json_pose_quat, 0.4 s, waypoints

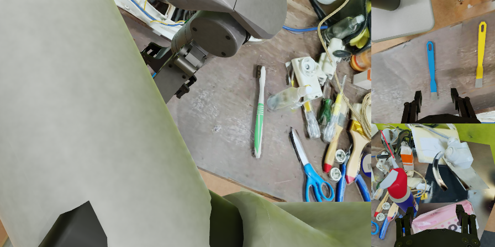R 368 -425 214, 75 34 -57, 41 -91 0, 72. L 264 192 75, -1 0 -100, 12 99 0, 51. Camera -8 282 707, 34 -24 -91, 43 -82 38
{"right": {"position": [0.368, -0.425, 0.214], "rotation": [0.097, -0.866, -0.183, -0.455], "gripper": 0.072}, "left": {"position": [0.264, 0.192, 0.075], "rotation": [0.007, -0.062, -0.998, -0.002], "gripper": 0.051}}

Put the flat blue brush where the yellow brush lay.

{"left": {"position": [0.273, 0.193, 0.094], "rotation": [0.000, -0.062, -0.998, -0.003], "gripper": 0.072}}
